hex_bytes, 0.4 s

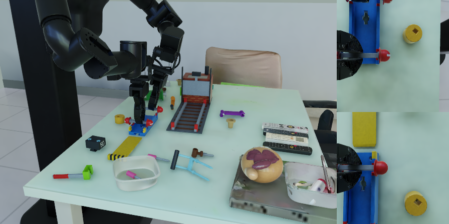R -117 504 1173, -1 100 -1, 24 1 97, 11. L -73 491 1295, -25 97 7, 25 -1 97, 10. Camera 556, 0 37 93, 100 0 0

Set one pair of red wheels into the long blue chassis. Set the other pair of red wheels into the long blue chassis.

800800800800800800FFF7E9802858800800800FFF
